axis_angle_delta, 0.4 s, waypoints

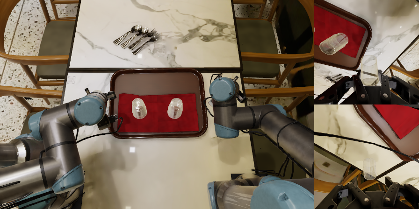R 423 -332 107, 39 -42 -82, 73 68 0, 88. L 347 225 173, 46 20 -87, -39 92 0, 54. Camera 25 -6 978, 35 0 -94, 0 -100 0

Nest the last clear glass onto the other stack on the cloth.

right position: 0.0 0.0 0.0; rotation: -0.09 0.97 -0.24 0.1
left position: -0.2 -12.9 7.3; rotation: -0.01 -0.10 -0.99 33.2; gripper: 1.4
